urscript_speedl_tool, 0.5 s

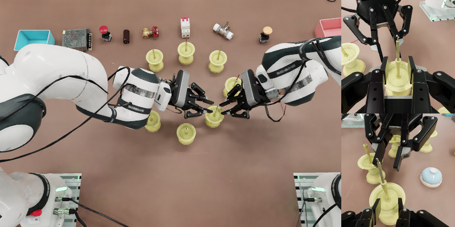R 165 947 339, -75 65 -11, -11 5 99, 31. L 106 905 332, 89 42 -16, -18 0 -98, 31. Camera 1051, -4 95 32, 100 4 0

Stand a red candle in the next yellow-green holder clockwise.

speedl(in_tool([-0.101, 0.040, -0.118, -0.14, -0.62, 0.89]), a=5) # right
rq_move(162) # right
speedl(in_tool([-0.046, 0.071, -0.137, 0.04, -0.22, -0.04]), a=5) # left
rq_move(162) # left
